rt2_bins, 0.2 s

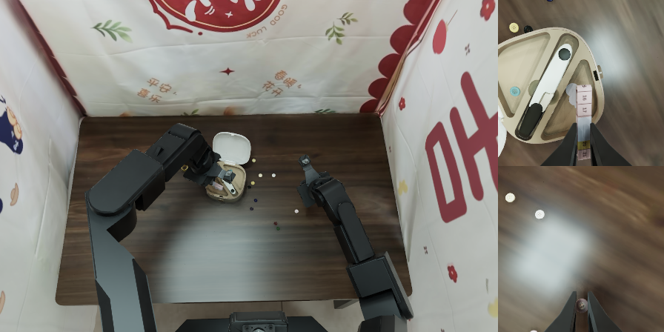R 519 -164 51, 46 25 -85, 48 -88 0, 9. L 524 116 89, -12 -20 -97, -87 50 0, 10. Camera 56 24 1254, 40 -2 -91, -2 -100 1

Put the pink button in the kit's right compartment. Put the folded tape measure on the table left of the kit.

0 138 167 137 134 118 123 242 130 165 124 129 127 129 244
